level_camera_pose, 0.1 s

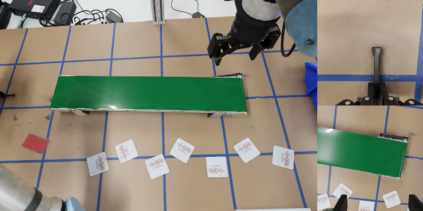R 173 451 326, 1 100 6, 99 -2 14, 87. L -767 796 423, 0 100 0, 4 0 -100, 11. Camera 811, -5 91 40, 100 5 0
R543613331501600506599498514087 L308699356500600500504500400011

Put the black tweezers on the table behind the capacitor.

L308698356500600500504500400000
